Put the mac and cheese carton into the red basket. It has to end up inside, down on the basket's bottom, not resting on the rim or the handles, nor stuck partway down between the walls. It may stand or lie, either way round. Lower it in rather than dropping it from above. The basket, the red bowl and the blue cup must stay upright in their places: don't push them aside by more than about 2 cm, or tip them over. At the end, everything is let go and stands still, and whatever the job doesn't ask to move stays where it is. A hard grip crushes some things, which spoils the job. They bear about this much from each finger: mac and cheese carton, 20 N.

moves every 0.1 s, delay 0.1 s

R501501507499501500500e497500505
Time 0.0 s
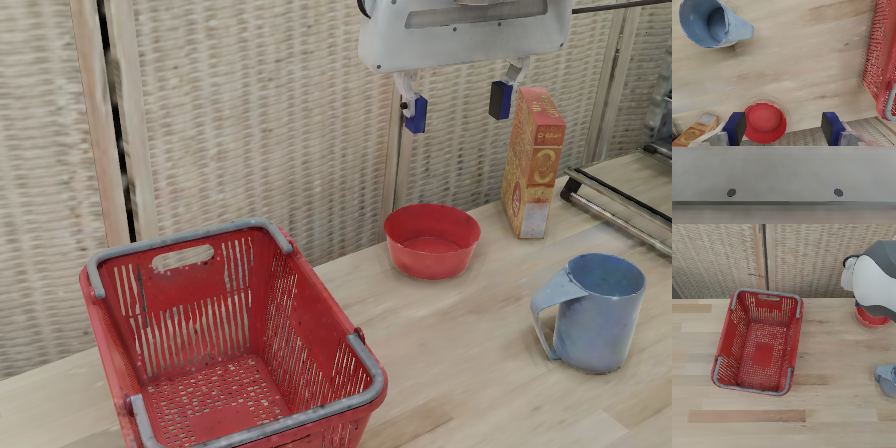C531 R525575423499600498593502537079e589467337

R506503525497505500500e490502518
R515506551495510501500e481506536
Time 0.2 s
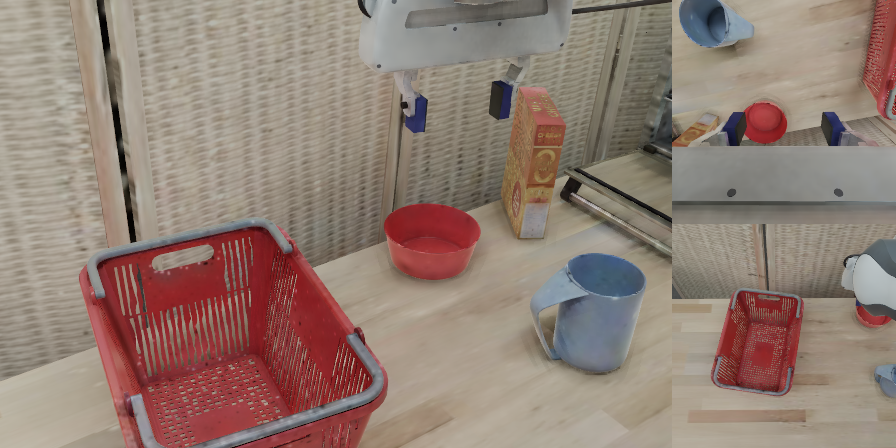C531 R526576424499600498593502536079e588467339

R526511573494513500500e475511552
R537517584494514499500e473518560
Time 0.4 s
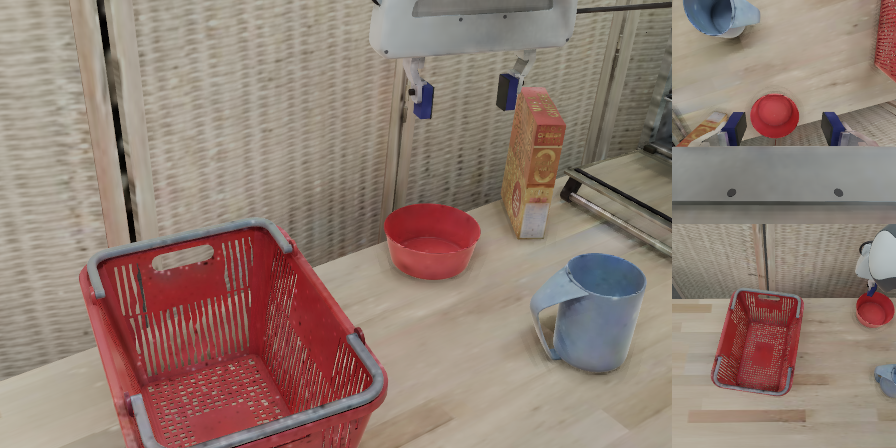C531 R530577436498600494596504527079e585469347

R546521585494514498500e475524563
R553523579495513498500e480529560
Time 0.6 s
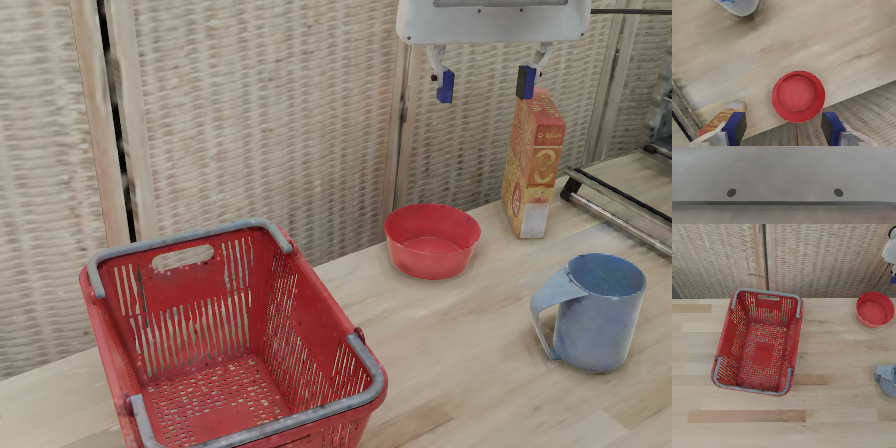C531 R539582454498600491599503516079e580473359

R554522567496511498500e486529551
R544518549498508498500e491525539
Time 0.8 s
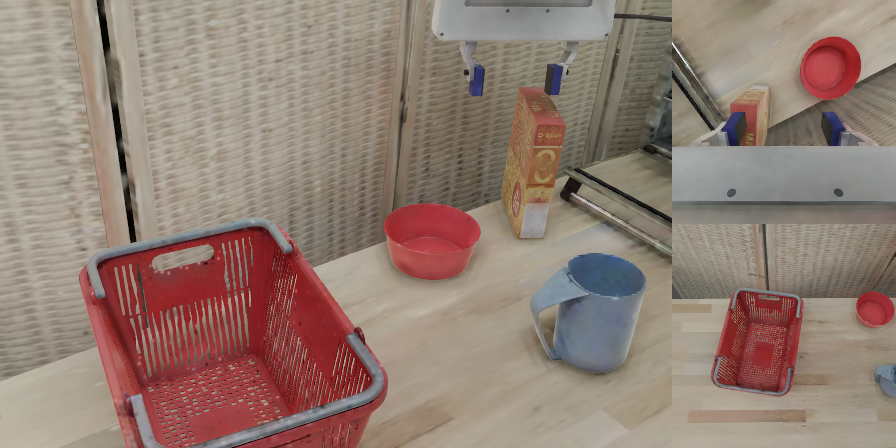C531 R551587469499599488600502506079e576479371

R527510529499505498500e495516523
R508502510e498506508
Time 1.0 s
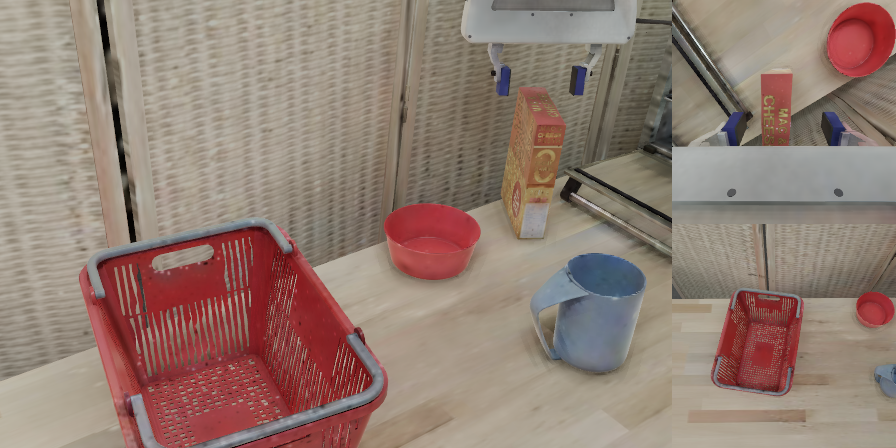C531 R560591478500599487600500501079e575483378

R498498500
R498498499
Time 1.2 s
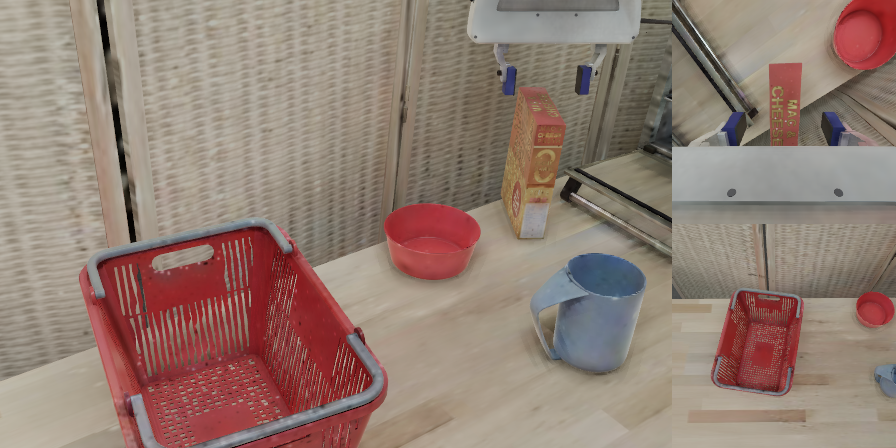C531 R561591480500599486600500500079e574484380

hold
hold
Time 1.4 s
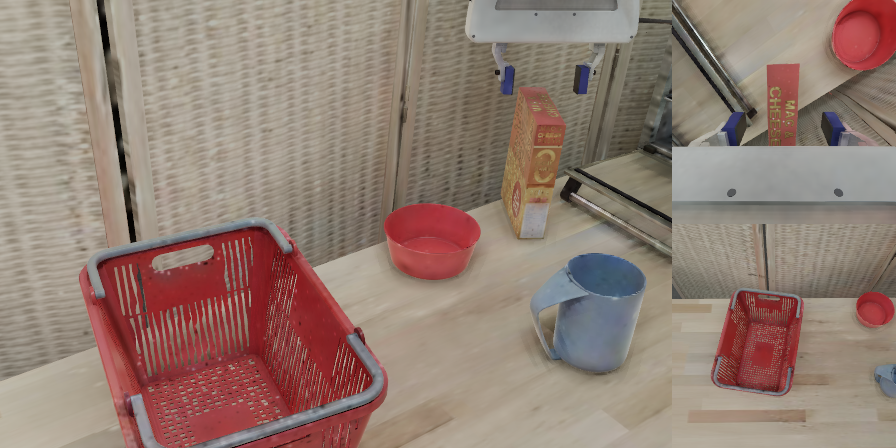C531 R561591480500599486600500500079e574484379

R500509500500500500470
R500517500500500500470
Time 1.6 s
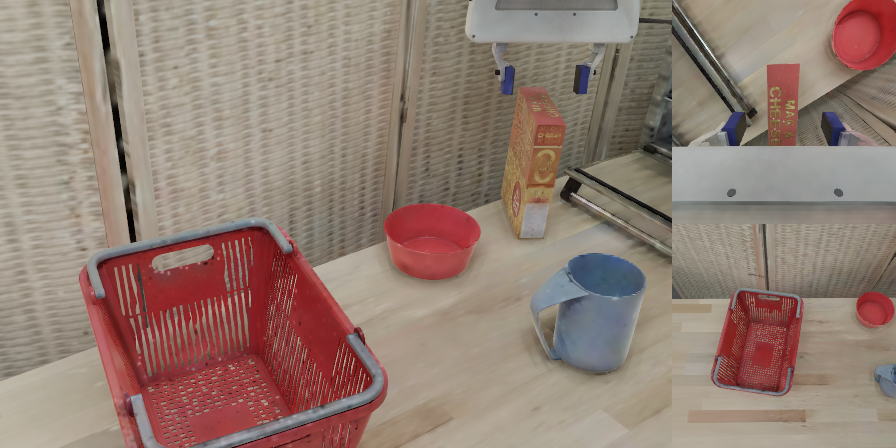C531 R561591480500599486600500500072e574485380

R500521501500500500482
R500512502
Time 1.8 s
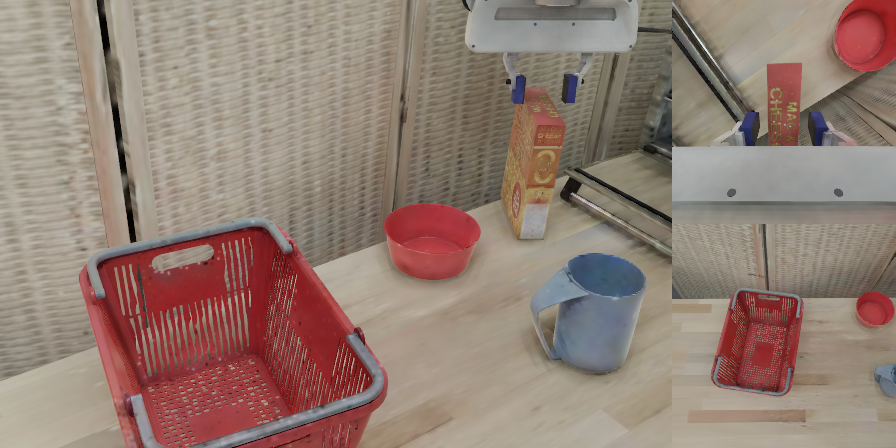C531 R561595479501599486600499500050e574485381

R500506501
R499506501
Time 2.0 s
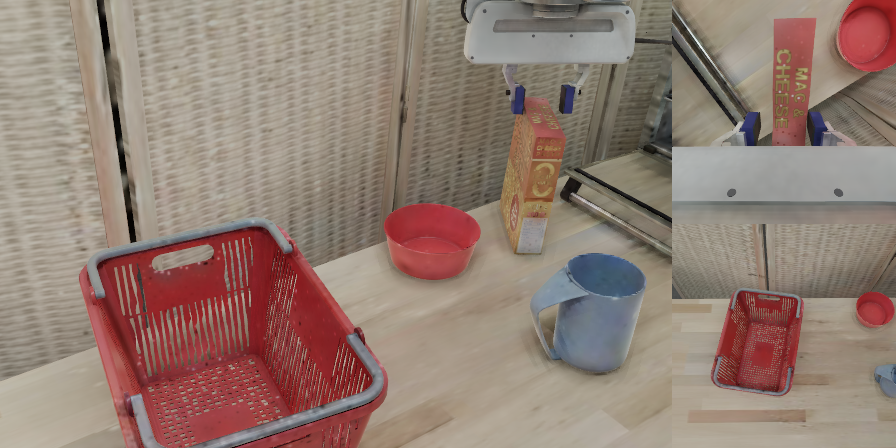C531 R561597480501599486600499500048e573487382

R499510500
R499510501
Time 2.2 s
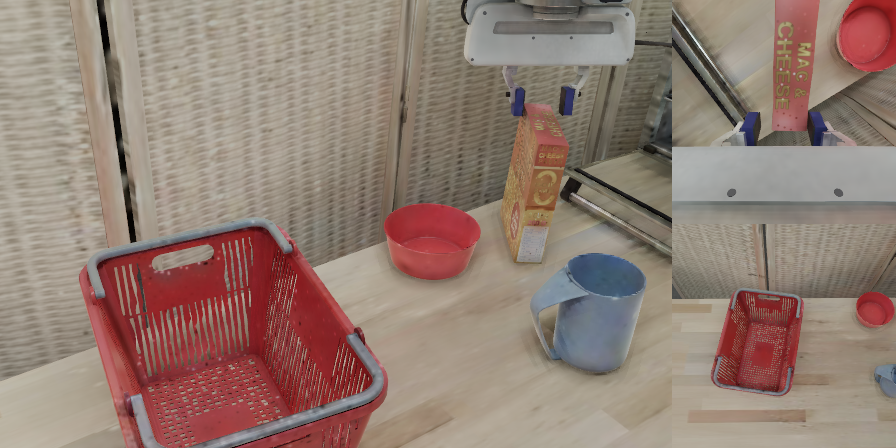C531 R561598480501599486600500500048e573487382

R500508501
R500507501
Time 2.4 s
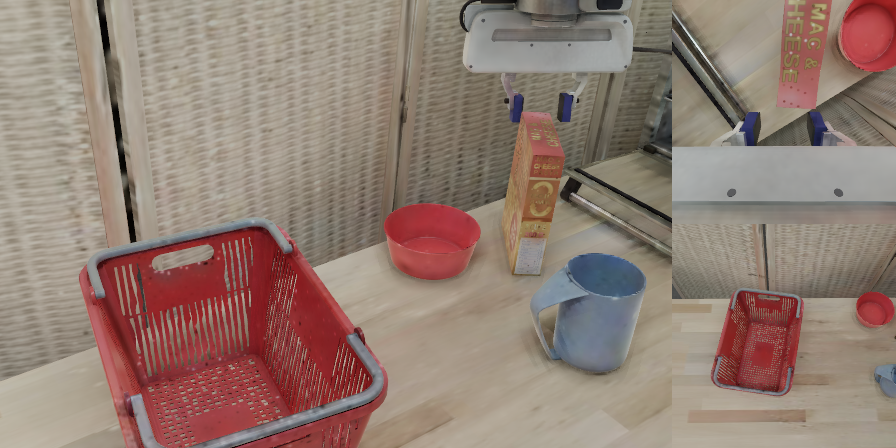C531 R561600480501599486600499500048e572488383

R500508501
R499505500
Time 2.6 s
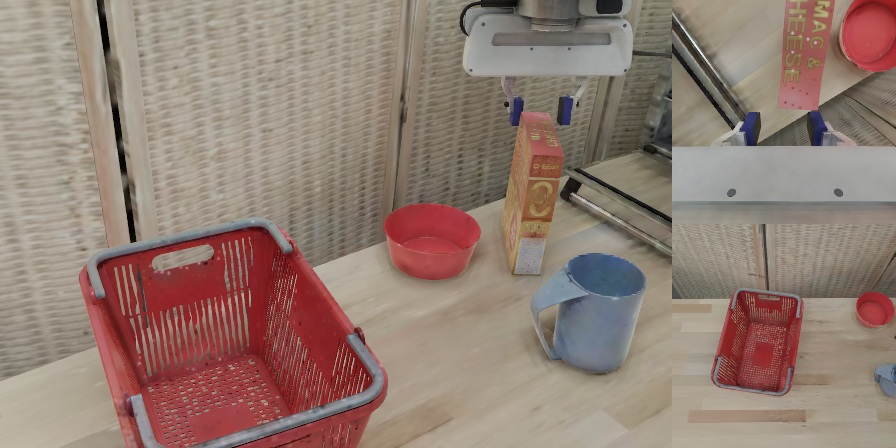C531 R561602480501599486600499500048e572488384

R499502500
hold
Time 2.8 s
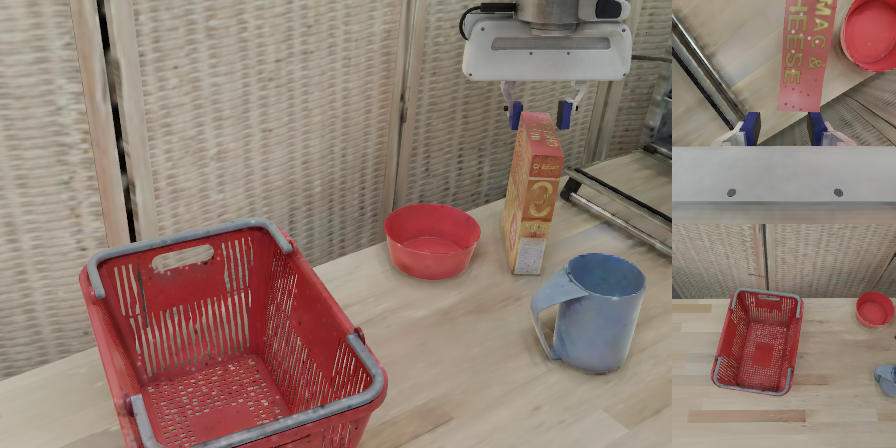C531 R561603480501599486600499500048e572489384

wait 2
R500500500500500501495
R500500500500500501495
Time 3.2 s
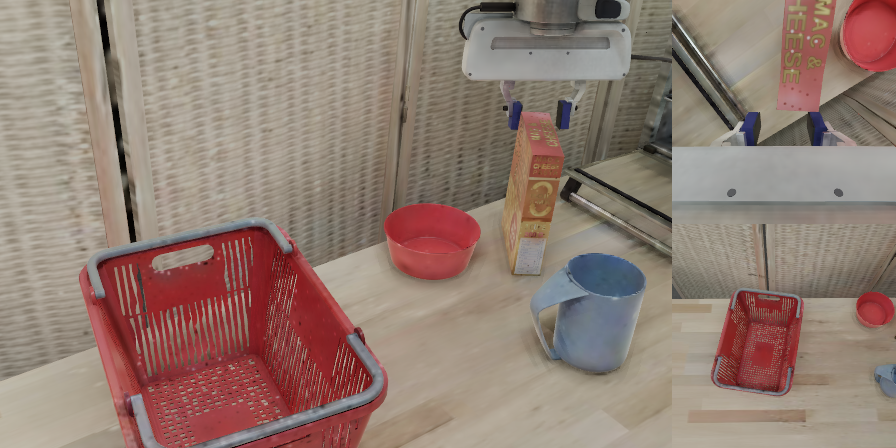C531 R561603480500599486600500500047e572488384

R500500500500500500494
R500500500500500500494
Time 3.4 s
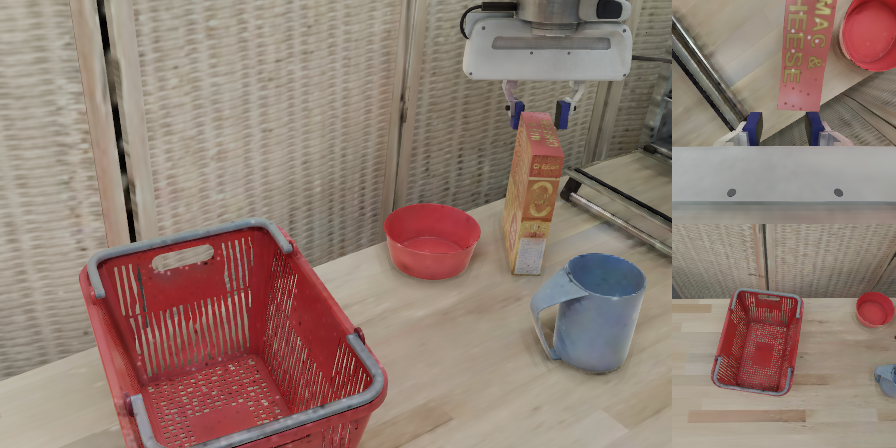C531 R561603480500599486600500500043e572488384

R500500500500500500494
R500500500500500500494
